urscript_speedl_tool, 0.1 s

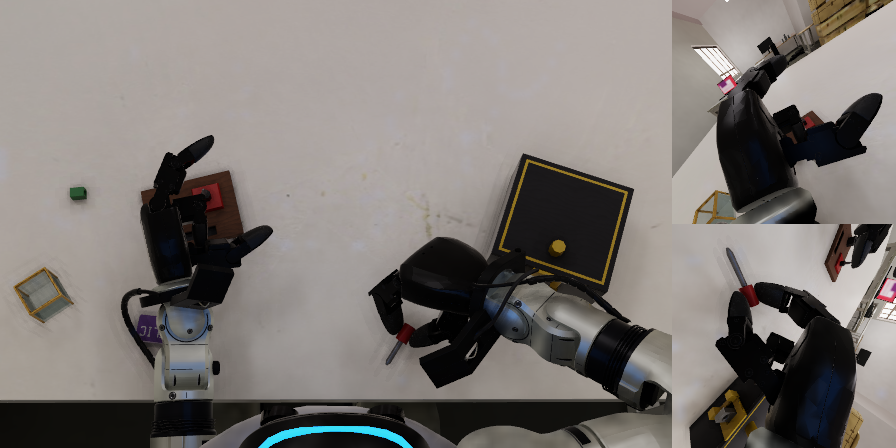R 71 836 178, -22 91 -35, -84 0 54, 13, tips 6 77 128, 4 97 125, -40 44 61. L -113 760 318, 80 1 60, 51 49 -70, 94, tips -11 -29 130, -12 -142 133, -41 -42 56. Camera 874, -1 94 34, 100 1 0

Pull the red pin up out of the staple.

speedl(in_tool([-0.002, 0.002, -0.010, 0.03, -0.02, -0.04]), a=5) # right
rq_move(255) # right
set_thumb([0.000, 0.000, 0.000]) # right
set_index([0.000, 0.000, 0.000]) # right
set_middle([0.000, 0.000, 0.000]) # right
speedl(in_tool([0.000, 0.000, 0.000, 0.00, 0.00, 0.00]), a=5) # left
rq_move(0) # left
set_thumb([0.000, 0.000, 0.000]) # left
set_index([0.000, 0.000, 0.000]) # left
set_middle([0.000, 0.000, 0.000]) # left
